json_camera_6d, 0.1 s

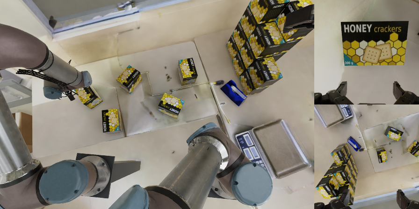R 351 -182 413, 5 -18 98, -100 -7 4, 88. L -558 -64 1109, -13 42 90, 59 76 -28, 88. Camera 1192, -3 -30 -95
{"right": {"position": [0.351, -0.182, 0.413], "rotation": [-0.064, 0.982, 0.180, -0.997, -0.072, 0.037], "gripper": 0.088}, "left": {"position": [-0.558, -0.064, 1.109], "rotation": [0.801, -0.491, 0.344, 0.585, 0.763, -0.275], "gripper": 0.088}}

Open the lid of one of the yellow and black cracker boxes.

{"right": {"position": [0.351, -0.182, 0.413], "rotation": [-0.064, 0.982, 0.180, -0.997, -0.072, 0.037], "gripper": 0.088}, "left": {"position": [-0.560, -0.059, 1.114], "rotation": [0.790, -0.506, 0.347, 0.601, 0.752, -0.272], "gripper": 0.088}}
